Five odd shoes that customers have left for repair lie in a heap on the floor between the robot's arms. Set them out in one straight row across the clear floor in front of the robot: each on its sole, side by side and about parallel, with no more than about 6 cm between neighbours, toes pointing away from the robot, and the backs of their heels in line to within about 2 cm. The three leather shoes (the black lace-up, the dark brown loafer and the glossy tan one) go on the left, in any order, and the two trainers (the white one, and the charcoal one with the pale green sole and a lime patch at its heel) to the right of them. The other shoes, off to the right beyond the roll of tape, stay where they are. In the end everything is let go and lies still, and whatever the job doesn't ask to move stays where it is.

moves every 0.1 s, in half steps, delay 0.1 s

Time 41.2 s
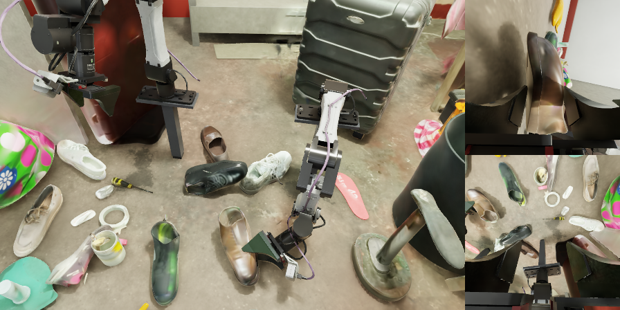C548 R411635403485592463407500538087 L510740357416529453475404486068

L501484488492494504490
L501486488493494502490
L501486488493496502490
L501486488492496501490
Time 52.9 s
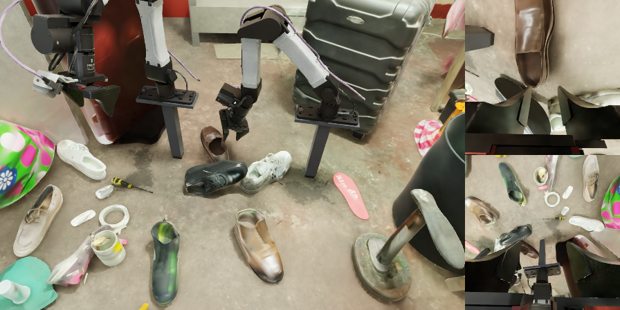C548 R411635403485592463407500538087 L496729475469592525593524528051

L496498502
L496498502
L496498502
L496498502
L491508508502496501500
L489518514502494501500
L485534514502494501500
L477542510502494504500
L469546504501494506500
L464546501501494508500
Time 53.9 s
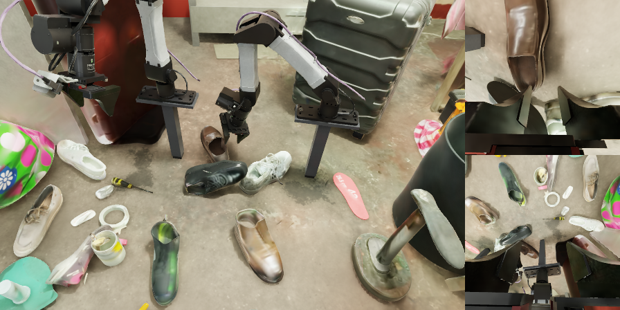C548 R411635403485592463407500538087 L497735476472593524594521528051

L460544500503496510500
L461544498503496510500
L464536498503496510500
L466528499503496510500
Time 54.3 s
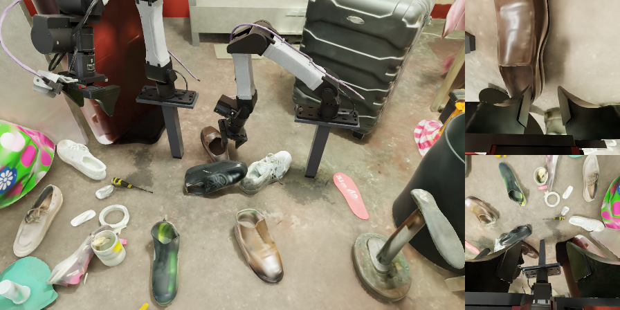C548 R411635403485592463407500538087 L496744477472593524594521528051

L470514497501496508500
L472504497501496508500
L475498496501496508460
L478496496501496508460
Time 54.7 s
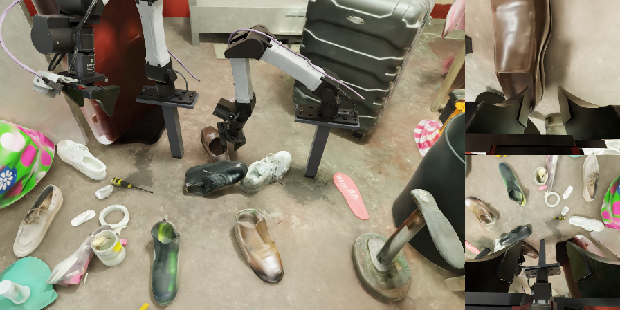C548 R411635403485592463407500538087 L494746477471593524594521528043

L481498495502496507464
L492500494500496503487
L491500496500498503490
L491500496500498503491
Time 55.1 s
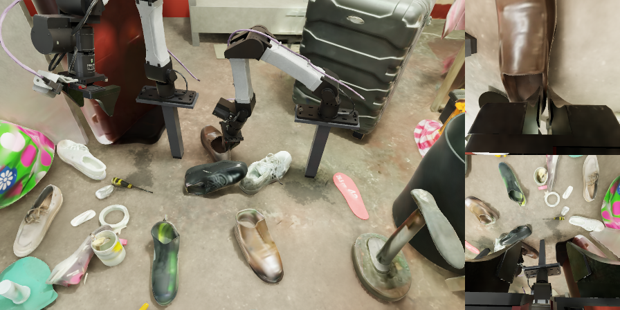C548 R411635403485592463407500538087 L493746477470592525593523529010

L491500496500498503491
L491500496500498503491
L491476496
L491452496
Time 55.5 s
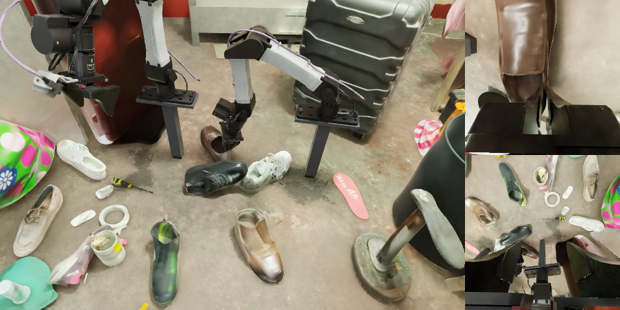C548 R411635403485592463407500538087 L493746477470592525593522530010

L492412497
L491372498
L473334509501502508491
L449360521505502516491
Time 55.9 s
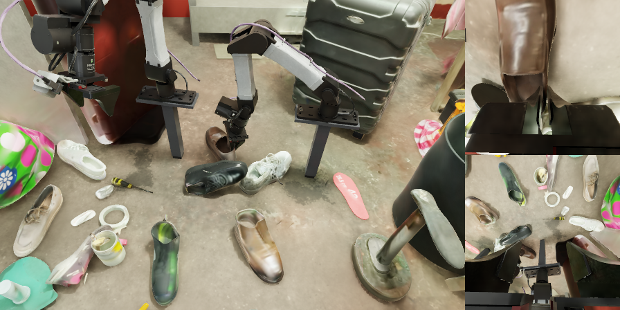C548 R411635403485592463407500538087 L499740474476594522594517530010

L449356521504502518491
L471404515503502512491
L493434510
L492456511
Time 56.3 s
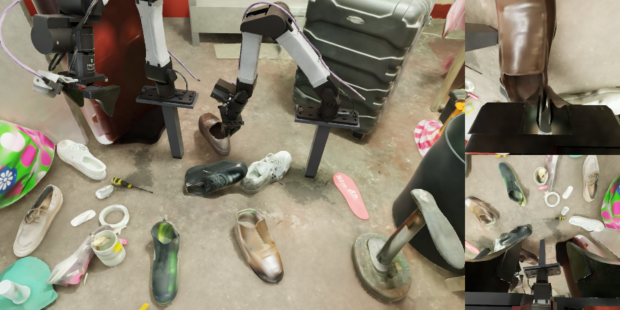C548 R411635403485592463407500538087 L493724475470593523593522531010

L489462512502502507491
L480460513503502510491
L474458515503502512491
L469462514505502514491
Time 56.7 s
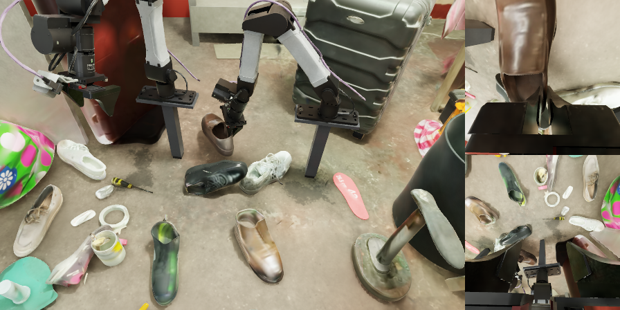C548 R411635403485592463407500538087 L495723474473594522593519531010

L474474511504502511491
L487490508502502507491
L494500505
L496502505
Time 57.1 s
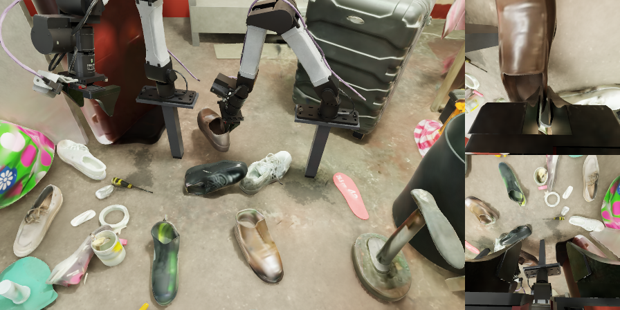C548 R411635403485592463407500538087 L492719475469592524592523531010

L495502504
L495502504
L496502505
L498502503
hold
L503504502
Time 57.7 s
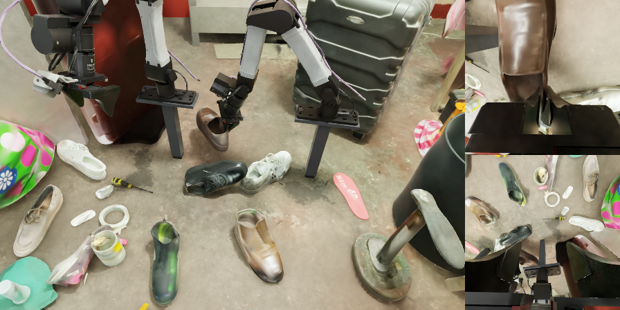C548 R411635403485592463407500538087 L491718476468591524592525531010

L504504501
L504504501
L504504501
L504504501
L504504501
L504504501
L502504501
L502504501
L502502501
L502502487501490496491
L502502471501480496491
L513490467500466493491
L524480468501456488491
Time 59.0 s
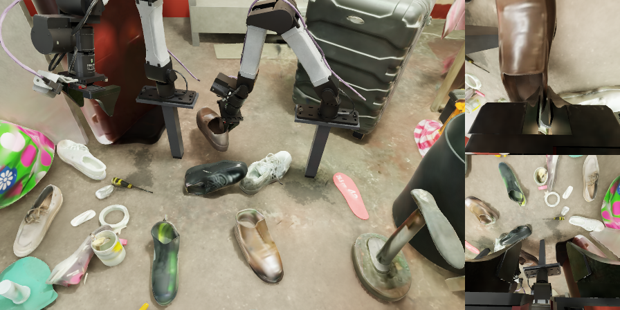C548 R411635403485592463407500538087 L491719476468591524592524532010

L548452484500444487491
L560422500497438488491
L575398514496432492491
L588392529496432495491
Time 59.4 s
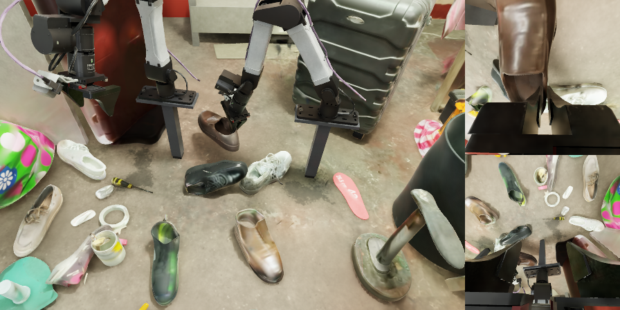C548 R411635403485592463407500538087 L498716474470594518586518549010

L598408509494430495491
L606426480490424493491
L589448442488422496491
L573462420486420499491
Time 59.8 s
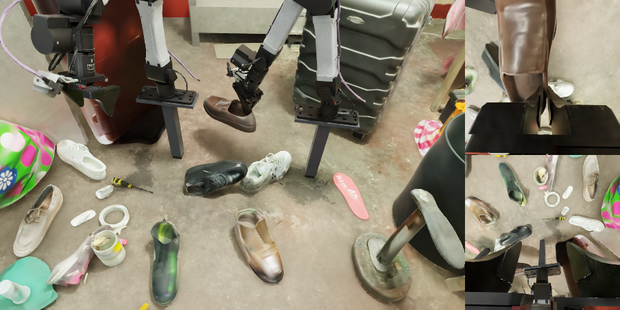C548 R411635403485592463407500538087 L513699482466593514570515570010

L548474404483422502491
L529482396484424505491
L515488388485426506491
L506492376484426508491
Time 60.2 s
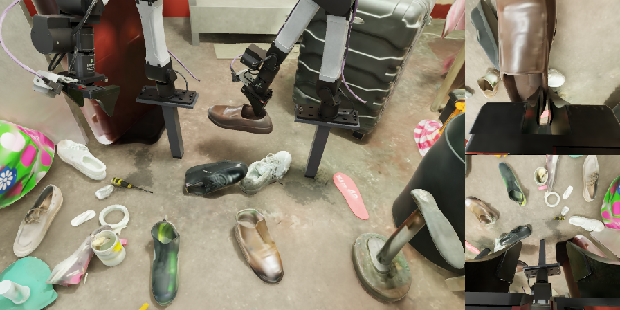C548 R411635403485592463407500538087 L521697474466594502545515588010

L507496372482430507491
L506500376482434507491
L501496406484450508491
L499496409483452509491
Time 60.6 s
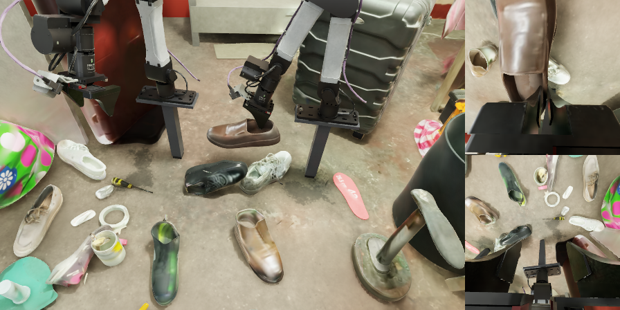C548 R411635403485592463407500538087 L523699458468594489516517597010

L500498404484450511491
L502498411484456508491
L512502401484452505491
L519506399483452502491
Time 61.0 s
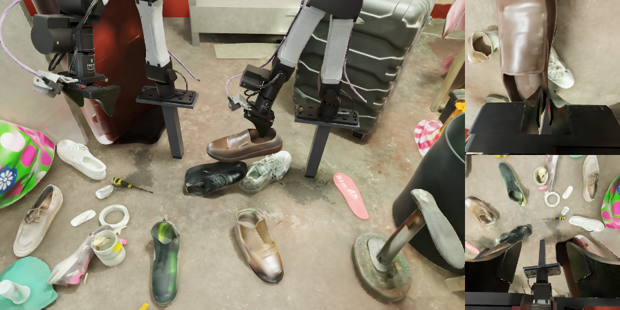C548 R411635403485592463407500538087 L523699448468593482497517598010

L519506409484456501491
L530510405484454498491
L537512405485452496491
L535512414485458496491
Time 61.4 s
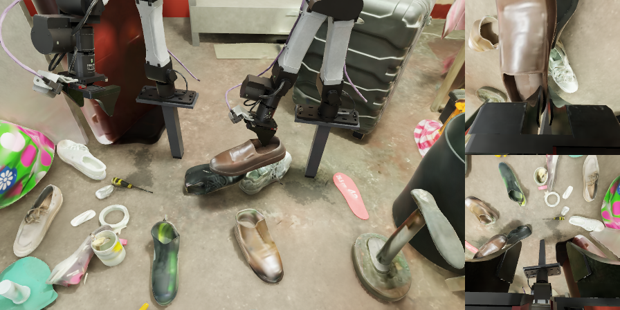C548 R411635403485592463407500538087 L524700439470592477480518596010

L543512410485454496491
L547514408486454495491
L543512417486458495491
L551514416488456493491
